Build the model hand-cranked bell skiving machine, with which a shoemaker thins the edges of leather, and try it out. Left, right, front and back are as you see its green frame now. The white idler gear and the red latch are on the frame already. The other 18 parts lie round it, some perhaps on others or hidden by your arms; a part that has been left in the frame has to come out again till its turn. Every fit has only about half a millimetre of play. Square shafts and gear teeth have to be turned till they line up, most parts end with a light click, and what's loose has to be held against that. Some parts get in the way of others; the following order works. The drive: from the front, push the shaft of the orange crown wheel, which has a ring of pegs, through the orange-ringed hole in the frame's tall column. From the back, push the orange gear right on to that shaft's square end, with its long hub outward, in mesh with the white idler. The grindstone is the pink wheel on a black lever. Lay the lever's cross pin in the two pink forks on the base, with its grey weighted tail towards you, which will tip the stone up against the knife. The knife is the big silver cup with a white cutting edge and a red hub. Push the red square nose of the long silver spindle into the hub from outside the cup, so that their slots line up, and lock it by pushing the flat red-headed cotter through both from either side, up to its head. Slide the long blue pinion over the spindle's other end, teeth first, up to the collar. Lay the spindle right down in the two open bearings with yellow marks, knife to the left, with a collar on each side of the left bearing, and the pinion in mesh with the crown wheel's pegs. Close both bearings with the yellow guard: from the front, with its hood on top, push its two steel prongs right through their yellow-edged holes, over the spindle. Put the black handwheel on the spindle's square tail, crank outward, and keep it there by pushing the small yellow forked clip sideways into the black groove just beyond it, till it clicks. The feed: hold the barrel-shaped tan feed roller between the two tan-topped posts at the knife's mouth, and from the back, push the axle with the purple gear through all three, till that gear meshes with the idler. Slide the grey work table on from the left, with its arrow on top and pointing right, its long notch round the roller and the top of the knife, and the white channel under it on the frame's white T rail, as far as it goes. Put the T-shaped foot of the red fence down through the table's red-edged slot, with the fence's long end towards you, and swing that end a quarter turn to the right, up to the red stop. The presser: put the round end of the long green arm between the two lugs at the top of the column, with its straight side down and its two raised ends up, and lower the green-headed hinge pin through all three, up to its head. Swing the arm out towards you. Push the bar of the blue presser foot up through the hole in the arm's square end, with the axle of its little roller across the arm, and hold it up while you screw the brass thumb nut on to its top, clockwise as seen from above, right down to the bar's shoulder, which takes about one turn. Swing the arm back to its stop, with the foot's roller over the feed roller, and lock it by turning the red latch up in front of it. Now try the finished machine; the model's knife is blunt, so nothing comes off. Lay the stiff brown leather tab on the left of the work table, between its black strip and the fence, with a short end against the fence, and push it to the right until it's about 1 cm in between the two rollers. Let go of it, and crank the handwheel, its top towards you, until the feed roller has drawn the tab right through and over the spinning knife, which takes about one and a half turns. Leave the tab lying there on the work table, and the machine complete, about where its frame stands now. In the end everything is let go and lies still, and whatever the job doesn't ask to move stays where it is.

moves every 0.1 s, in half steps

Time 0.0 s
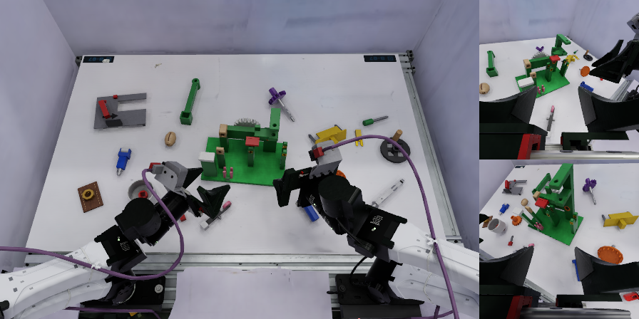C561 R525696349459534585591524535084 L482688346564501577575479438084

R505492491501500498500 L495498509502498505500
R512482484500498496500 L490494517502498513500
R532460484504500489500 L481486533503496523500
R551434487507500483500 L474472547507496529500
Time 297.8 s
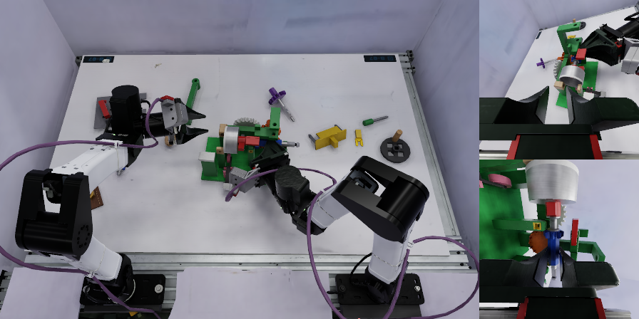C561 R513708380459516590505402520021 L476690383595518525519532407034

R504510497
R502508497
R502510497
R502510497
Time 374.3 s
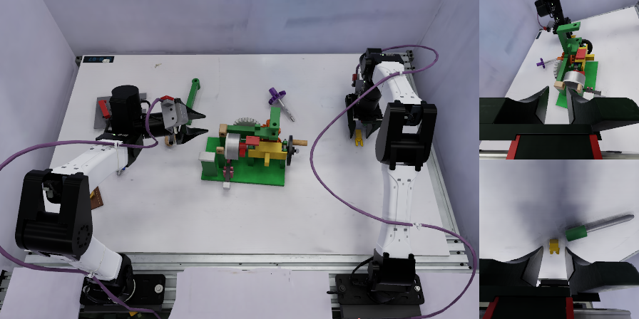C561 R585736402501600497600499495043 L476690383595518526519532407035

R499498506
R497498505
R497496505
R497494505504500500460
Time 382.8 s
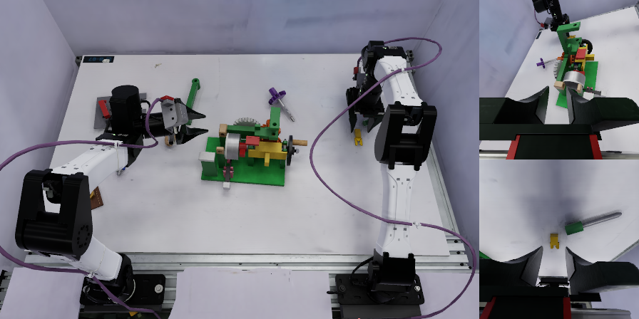C561 R584731404500600499600500495045 L476690383595518526519532407035

R500530504
R500532504
R499530502
R499524502
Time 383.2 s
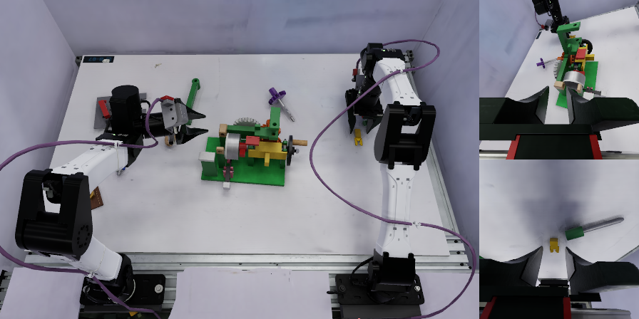C561 R584734404500600499600500495045 L476690383595518526519532407035

R500518500
R499514502
R499512502
R500510500
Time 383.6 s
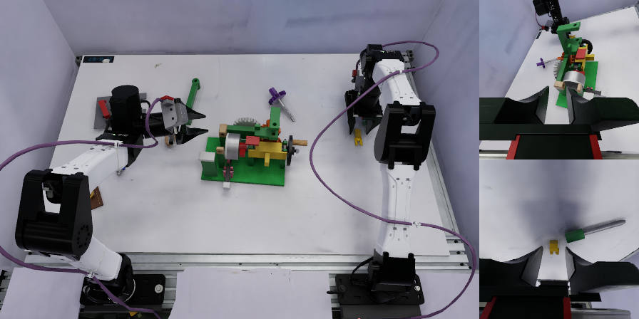C561 R585735404500600499600500495045 L476690383595518526519532407035

R500508500
R500504500500500500460
R500502500500500500460
R498500499500500500466
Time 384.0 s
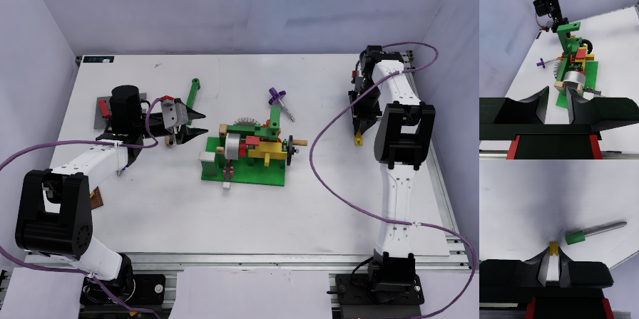C561 R585736404500600499600500495015 L476690383595518526519532407035

R500500500500500500486
R498500499500500500486
R500500500500502500486
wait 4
R500490500 L516500493501500503500
R500482500 L532500484503500506500
R500466509504500500490 L554500469505500512500
R497450517508500502490 L570498452505498516500
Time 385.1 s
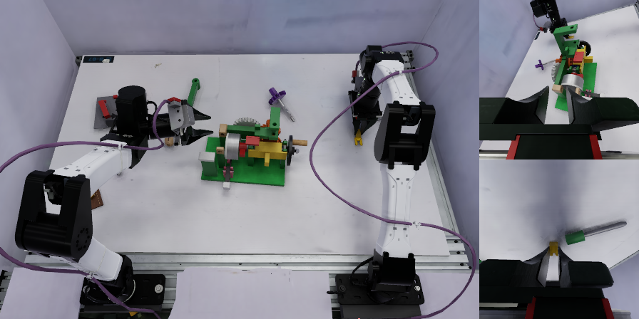C561 R585735405500600500600500495015 L482689381595520524517534407035

R497440526511500501490 L568498449506496517500
R493440537518498505490 L560504446507492520500
R488448542520498509490 L552512449507490520500
R485458542521498512490 L550518448506488522500
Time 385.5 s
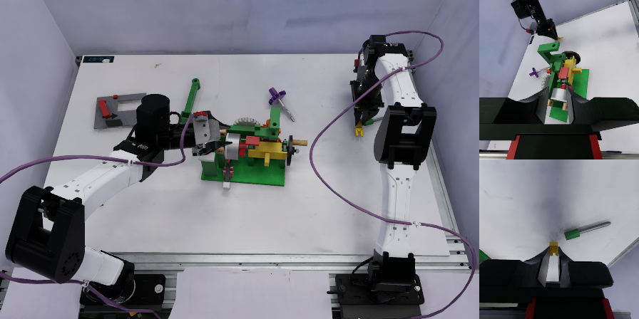C561 R584729409499600507600501495015 L493688371594525523512539409035

R477458549526494519490 L550518443508488523500
R471458555531492522490 L549516445512488523500
R467462555532490525490 L547518449512486523500
R463458553535488527490 L551524458513486521500
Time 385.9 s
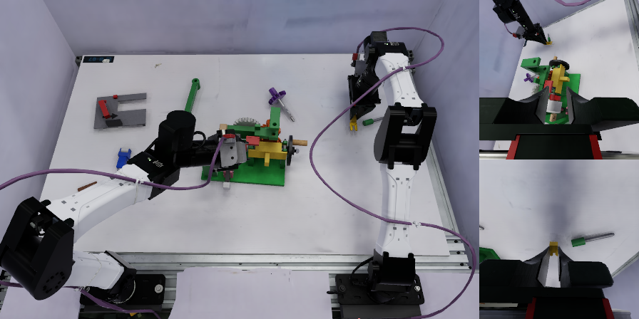C561 R580729414490598515599510498015 L504688360591532524508545411035

R462448552537486528490 L554530469514484519500
R463434550540486527490 L554532477514484517500
R463416557546486528490 L559538489515484515500
R461404556550484530490 L567540499514484512500
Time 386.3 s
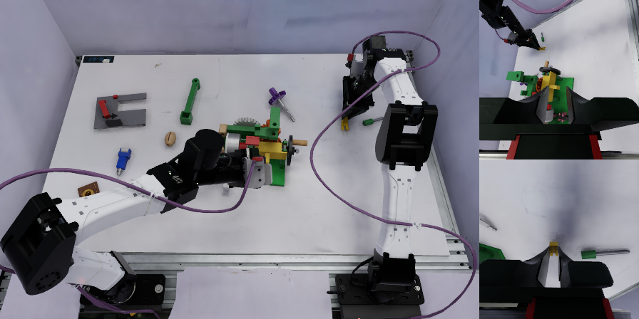C561 R575731417478595521597522504015 L514694352588540527504550413035

R465404554548484529490 L567530508515486506500
R463404550551482531490 L563512510516488500500
R457404547552478534490 L559488517519488495500
R453402538556476536490 L546468521518490489500
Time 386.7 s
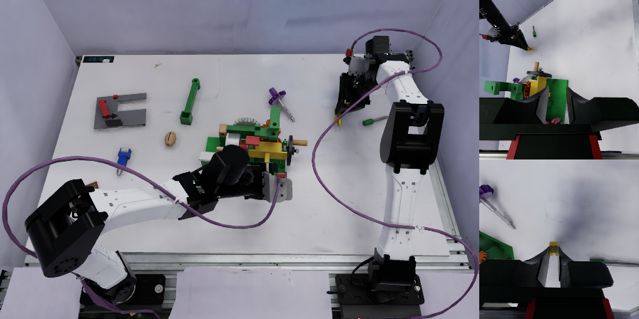C561 R569728419463588531593534513015 L521703350584546530502552415035

R451392539559472538490 L532462520513492489500
R450386532562470537490 L521464521510492490500
R449380529565468536490 L517466519510494490500
R451380518565468536490 L516468516508494491500
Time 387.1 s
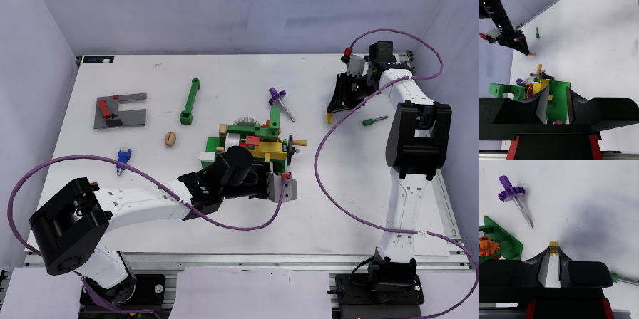C561 R562724418447575539584545528015 L523702351584544532504554416035

R451378509565466536490 L515470513508496491500
R453378501566466534490 L515474511507498492500
R455378495568464534490 L510484506504498493500
R456378484568464534490 L506494501
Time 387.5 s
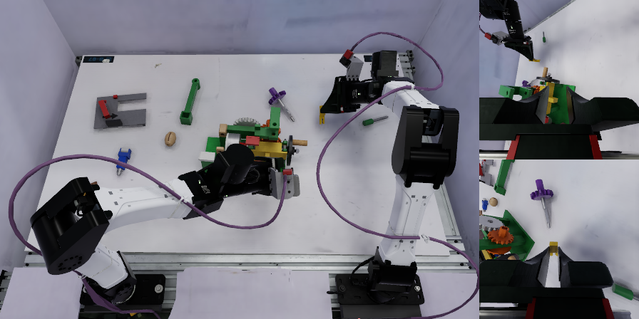C561 R555719414431558544573551546015 L525698353585540535507557418035

R456378476568462534490
R457378467567460531490 L499504497
R459380459568460529490 L498506499
R460384448568458529490 L497506498
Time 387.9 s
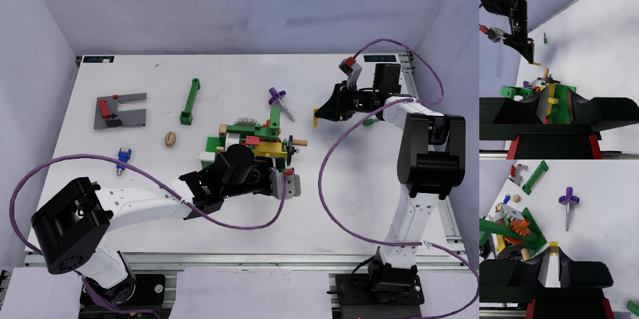C561 R549713406418539542558550565015 L525697353585539535508557418035

R461388439567458528490 L497506498
R460394432565458527490 L497506498
R460398427564456525490 L497506498
R470408444555464520490 L497506498
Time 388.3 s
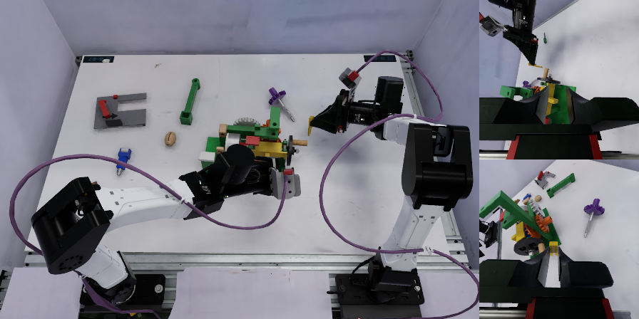C561 R544707395409521535541542581015 L525698353585539535508557418035

R468412443551464519490 L498504499
R466420442546466517490 L498504499
R469428441538468514490 L498504499
R467432449532470513490 L498504499
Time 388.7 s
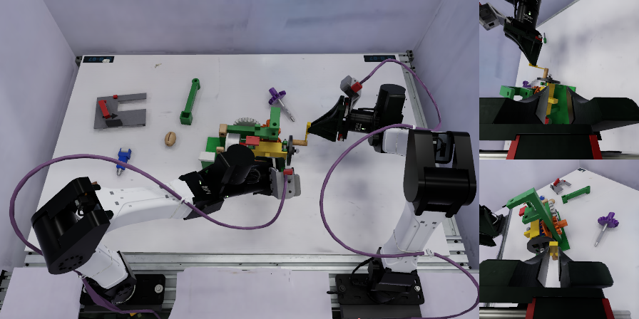C561 R541703388404511527529533590015 L525698353585539535508557418035

R466434458528472511490 L498504499
R467442461525476509490 L498504499
R475448470521480507490 L498504499
R483458477518484505490 L498504499
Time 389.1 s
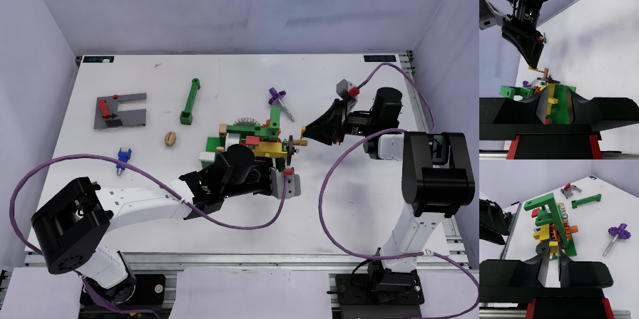C561 R537701384402505519520528594015 L525698353585539535508557418035

R486464483516488504490 L498504499
R487474481511490504490 L498504499
R486480481510490503490 L498504499
R490488485510490503490 L498504499
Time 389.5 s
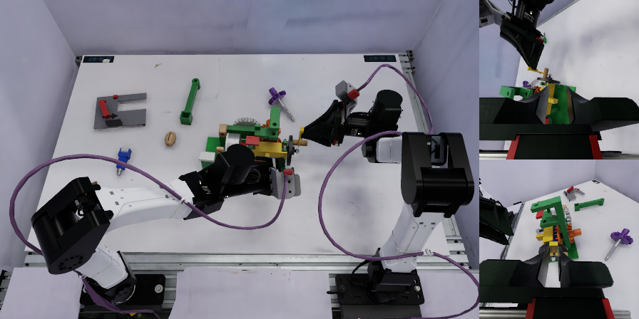C561 R535699382401503517517525595015 L525698353585539535508557418035

R492494489508492502490 L498504499
R495498493506494501490 L499504497
R497496494503494502490 L499504497
R496492495504494500490 L499504497
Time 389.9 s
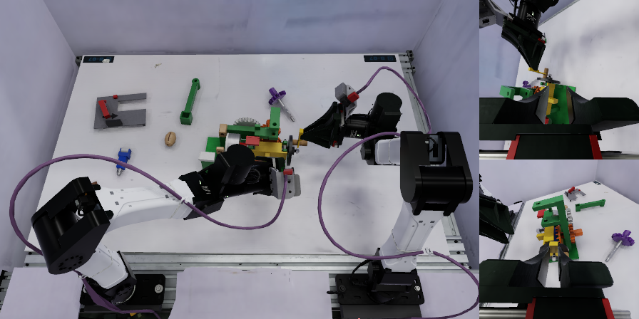C561 R535700381401502516516524596015 L525698353585539535508557418035

R496490495504494500490 L498504499
R496492495 L498504499
R496490495 L498504499
R497490496
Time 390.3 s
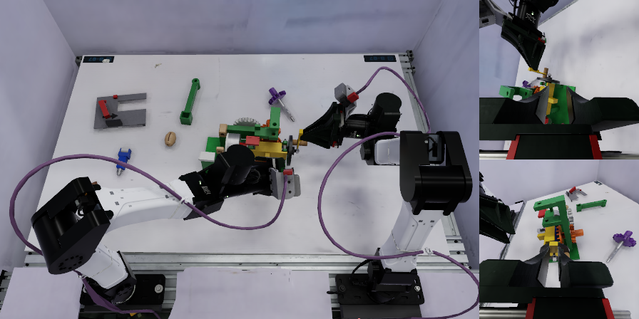C561 R535700381401502514515524596015 L525698353585539535508557418035

R498490499
R499490502
R500490504
R500490504
